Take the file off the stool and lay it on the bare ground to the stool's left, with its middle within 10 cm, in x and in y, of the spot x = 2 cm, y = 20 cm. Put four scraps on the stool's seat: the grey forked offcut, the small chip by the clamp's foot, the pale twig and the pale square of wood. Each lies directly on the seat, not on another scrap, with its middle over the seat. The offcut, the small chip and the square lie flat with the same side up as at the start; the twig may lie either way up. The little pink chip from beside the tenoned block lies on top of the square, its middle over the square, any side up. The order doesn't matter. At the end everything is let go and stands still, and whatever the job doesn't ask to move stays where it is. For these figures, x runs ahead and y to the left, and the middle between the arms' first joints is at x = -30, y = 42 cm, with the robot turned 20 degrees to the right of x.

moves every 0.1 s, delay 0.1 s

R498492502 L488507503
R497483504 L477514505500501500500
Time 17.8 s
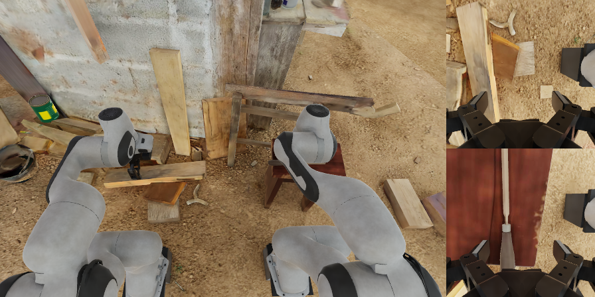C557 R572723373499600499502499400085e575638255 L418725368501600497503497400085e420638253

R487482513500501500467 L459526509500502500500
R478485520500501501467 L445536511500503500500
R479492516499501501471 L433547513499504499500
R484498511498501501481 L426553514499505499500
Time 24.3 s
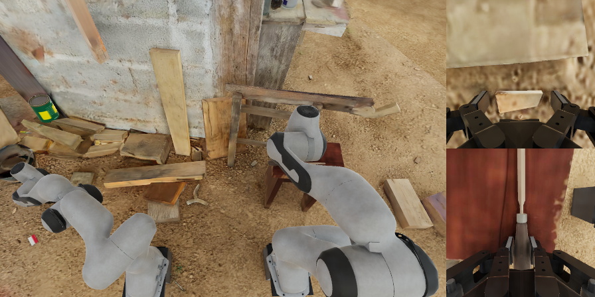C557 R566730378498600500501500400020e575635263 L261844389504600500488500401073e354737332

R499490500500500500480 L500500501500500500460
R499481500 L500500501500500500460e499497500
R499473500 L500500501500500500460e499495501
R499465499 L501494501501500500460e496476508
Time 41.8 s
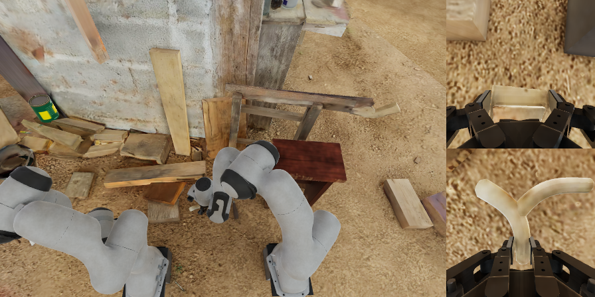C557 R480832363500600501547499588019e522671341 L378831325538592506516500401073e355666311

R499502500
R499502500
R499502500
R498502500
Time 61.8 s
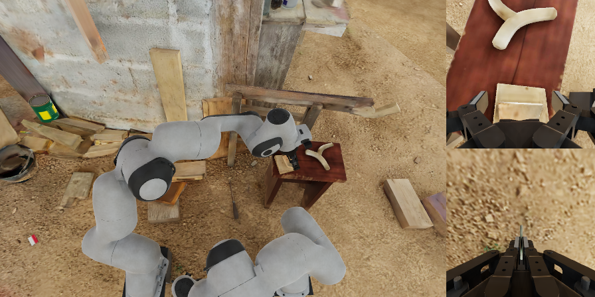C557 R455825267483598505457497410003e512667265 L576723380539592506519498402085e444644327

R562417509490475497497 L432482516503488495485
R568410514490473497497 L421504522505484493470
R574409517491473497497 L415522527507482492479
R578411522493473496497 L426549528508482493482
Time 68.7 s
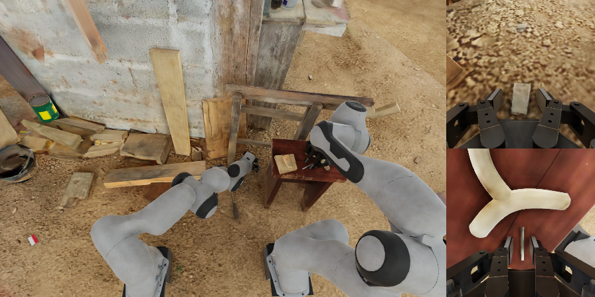C557 R596729377485598491545499411024e596637266 L555842442545571554577500436040e472737345

R507457498500500500540 L503500502501501500460
R500500500500500500540 L500500500500500500468
R500500500500500500540 L500500500500500500473
R498508499499500500539 L498502498499500500478
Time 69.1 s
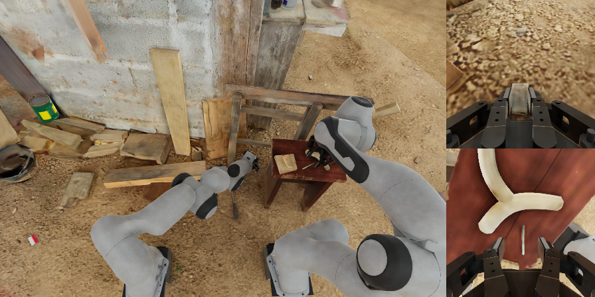C557 R597724378484598492544500410051e596637265 L555841443545570555577501436022e472737345

R499503499499500500529 L498502498499500500478
R500500501500500500520 L498502498499500500478
R500499501500500500510 L498502498
L498502498
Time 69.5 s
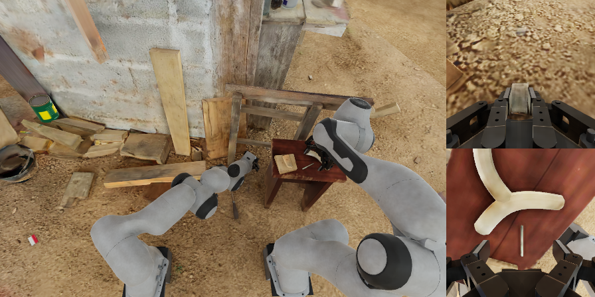C557 R597725377484598492544499410085e596637265 L555841443545570555577501436022e472737345

L498502498
L498502498
R502485500 L498496497
R503471498 L497490496
R513458487 L494480492
R522450475 L491470488
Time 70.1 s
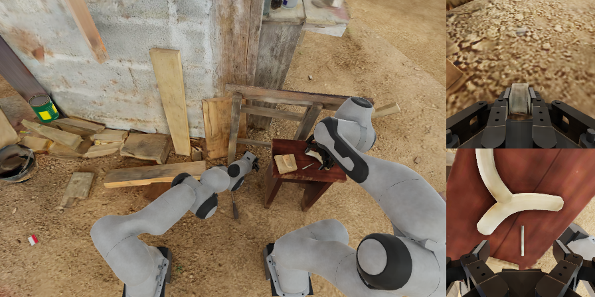C557 R598722377484598492544500410084e596638264 L555841443545570555577501436022e472736345

R531454462 L489462484
R536462454 L489454482
R533471453 L493457486
R528478456 L495463489
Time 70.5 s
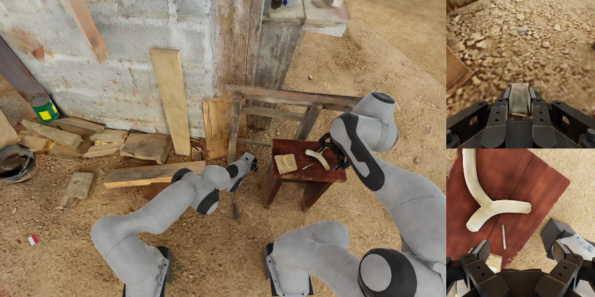C557 R607712369485599492544499410084e596641257 L552838440545571555577501436022e474729347

R516485470 L497470492
R506491482 L498475494
R500495490 L499478495
R498497493497498500500 L501478496
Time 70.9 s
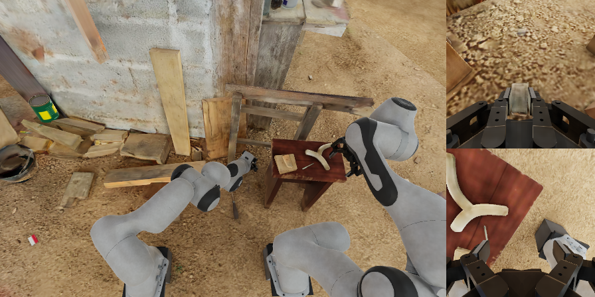C557 R613708362484599494544501410084e595645250 L551834438544572554577501436022e475721348

R498498494497499500500 L500482497
R498498494497499500500 L499488497
R498497496 L496496496
R498497498 L495502496
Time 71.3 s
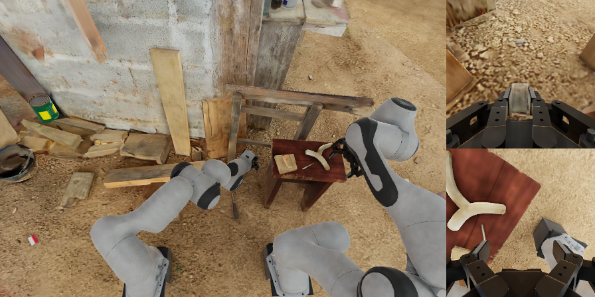C557 R613708360484598492544499410084e595645250 L552828438546570555577500436022e475718348

R499496500 L496505497
R500496501 L498505499
R500497501 L500503501
L502501502
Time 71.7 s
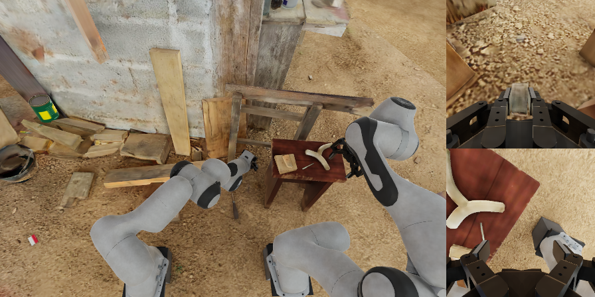C557 R613707360484598491545499411084e596645250 L551830437545571554577500436022e475716348

L503500503
L503500502
L503500502
L503500503
L502500503
L502501502
L501502502
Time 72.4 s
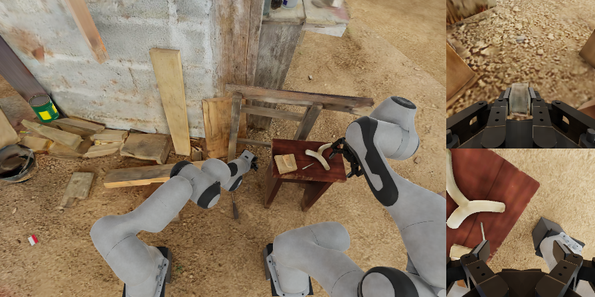C557 R613707360484598491545499411084e596645250 L551829437545571554577500436022e475716348

L501503501
L501503501
L500503501
L500502500
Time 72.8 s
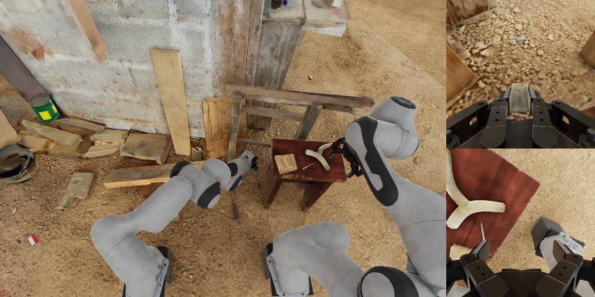C557 R613707360484598491545499411084e596645250 L551829437545571554577500436022e475717348

hold
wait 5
L498488492500501501490
L496477484
L492459472500502501490
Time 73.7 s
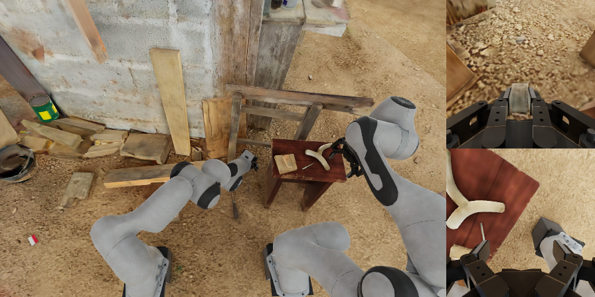C557 R613707360484598491545499411084e596645250 L552829437546570555576501435022e475715348

L489445461499503501490
L484429450498503502490
L479419443497504503490
L475411440497504504490
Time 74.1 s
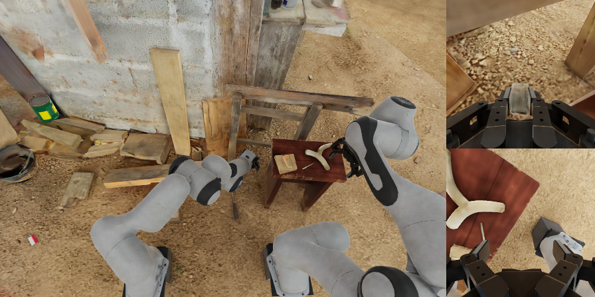C557 R613707360485598491545499411084e596645250 L553813430549568555574500433022e475700346

L471407439496504504490
L468405441496503504490
L466405444497503504490
L465405449497503505490
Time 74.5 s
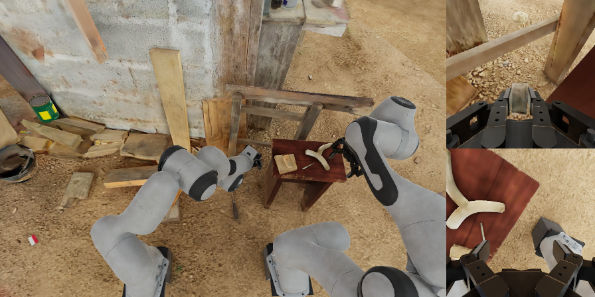C557 R613707360485598491545499411084e596645250 L552787419552567553571500430022e470674339

L465407454496502505490
L466407461496502505490
L468406466496501505490
L471407470496501504490
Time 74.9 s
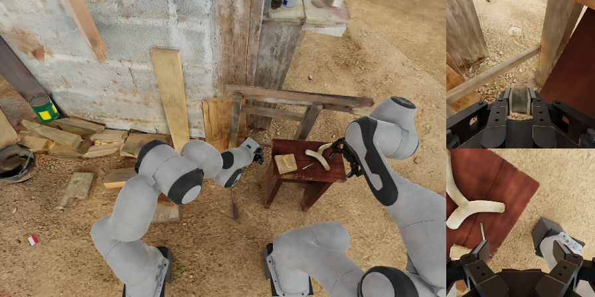C557 R613707360485598491545499411084e596645250 L549762413553568551569501427022e460655329

L475408473496501504490
L485411474496501503490
L494413475496501503490
L515426474496501502490
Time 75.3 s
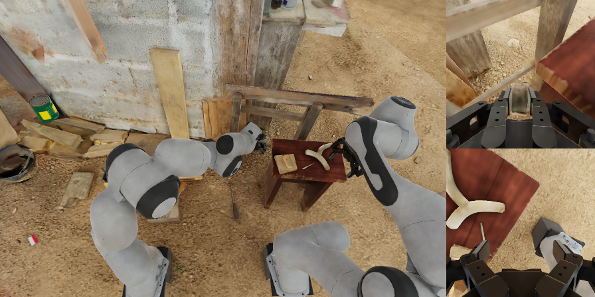C557 R613707360485598491545499411084e596645250 L548732410553569550567503425022e448640316

L536437475495501502490
L555462478495501501490
L567483484496500501490
L558515491496499501490
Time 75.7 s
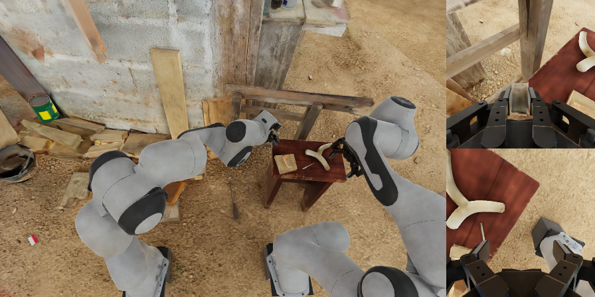C557 R613707360485598491545499411084e596645250 L559711403555570547563503422022e444636308

L547539497497497501490
L528550503497496501490
L514549505498496500490
L505534505498496499490
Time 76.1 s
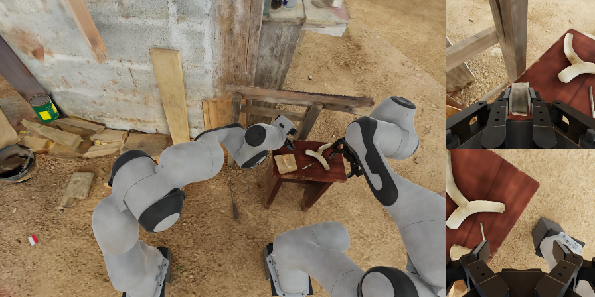C557 R613707360485598491545499411084e596645250 L574721400554572544561502421022e454641311

L500520504499496499490
L499508503499496498490
L498501501499497498490
L498500500498497498490
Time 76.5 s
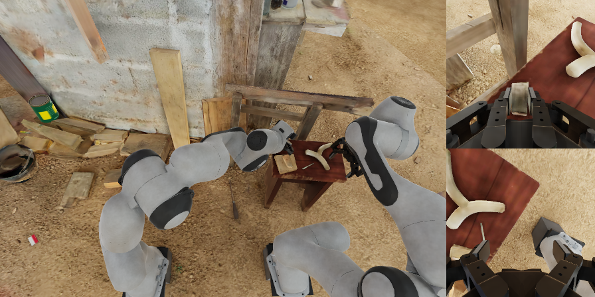C557 R613707360485598491545499411084e596645250 L574726402554572545562503421022e458644313

L498501499498497498490
L497502499498497498490
L497502499498497498490
L497502499498497499523
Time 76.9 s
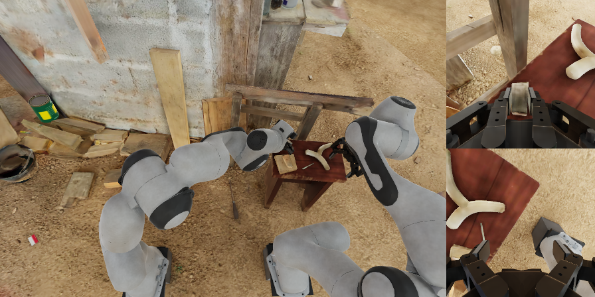C557 R613707360485598491545499411084e596645250 L575725402554571545563502422022e458644313

L497501499499498499523
L497501499500499500523
L497500499500500500516
L494493495500500500508
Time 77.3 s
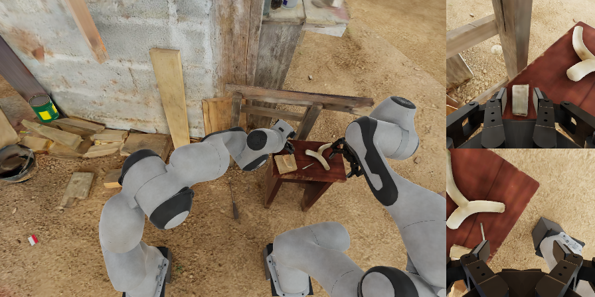C557 R613707360485598491545499411084e596645250 L574725402554571545564500423041e458644313

L491486492
L485474488500500500540
L480464483500500501540
L474460479499500501537
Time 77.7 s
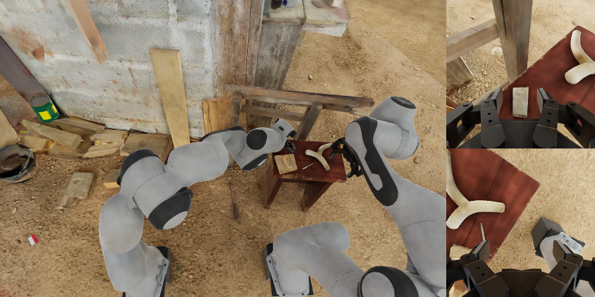C557 R613707360485598491545499411084e596645250 L574722402555570546564500423051e456643312

L471460476498500502529
L474473480498500503521
L478486484498500503513
L483497488498500503500
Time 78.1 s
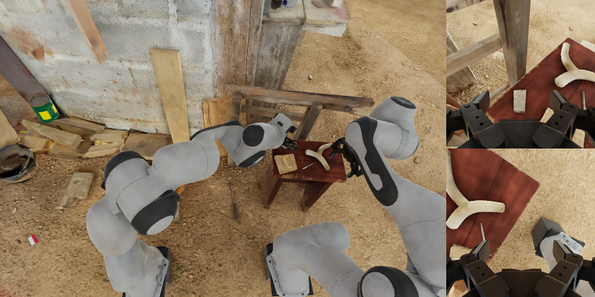C557 R613707360485598491545499411084e596645250 L571710398556569546564500423083e450638308

L487504490498500503500
L489505491498500503500
L490503492498500503500
L492500493
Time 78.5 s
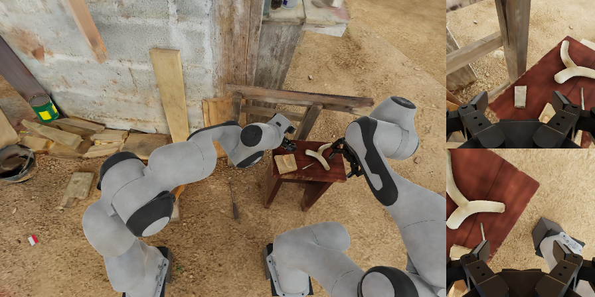C557 R613707360485598491545499411084e596645250 L569711397555570546564500423085e447637307

L494498495
L496498497
L498499499
hold
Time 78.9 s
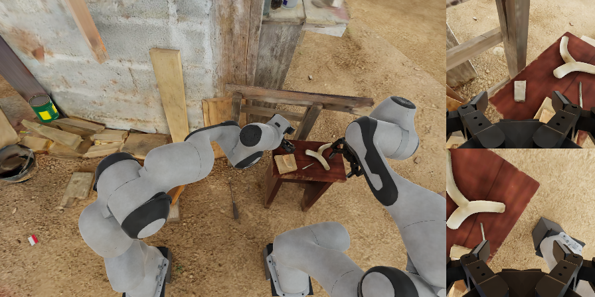C557 R613707360485598491545499411084e596645250 L567710395554571545564500423085e446636306

hold
L502501501
L502501501
L502501501
L502501501
L502501501
L502501501
L502501501
L502501501
L502501501
L502500501
L502500501
L502499501
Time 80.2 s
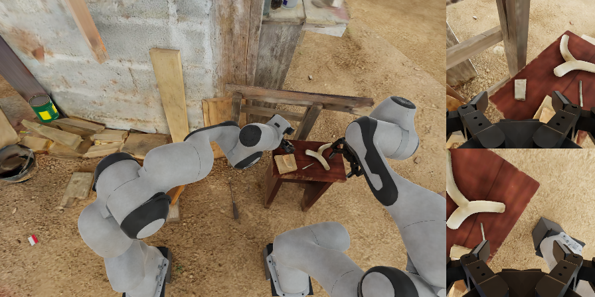C557 R613707360485598491545499411084e596645250 L567711395554572545564500423085e446636306

L502499501
L502499501
L502499501
L502499501
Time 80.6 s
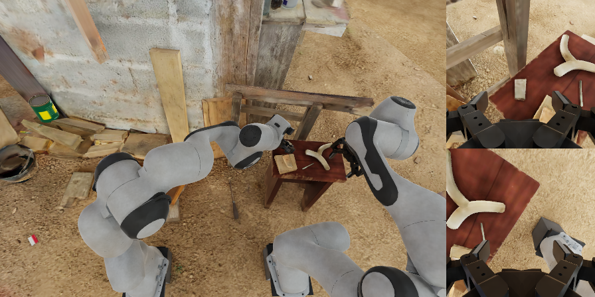C557 R613707360485598491545499411084e596645250 L567711395553572545564500423085e446636306

L502499501
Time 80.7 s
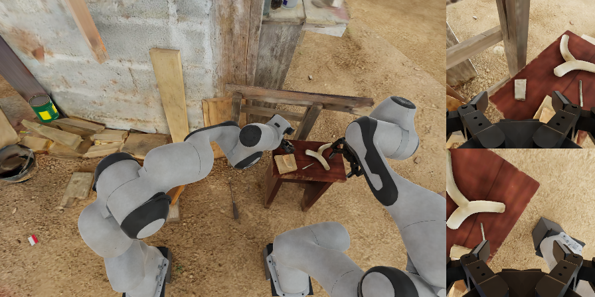C557 R613707360485598491545499411084e596645250 L567711395554572545564500423085e446636306

done
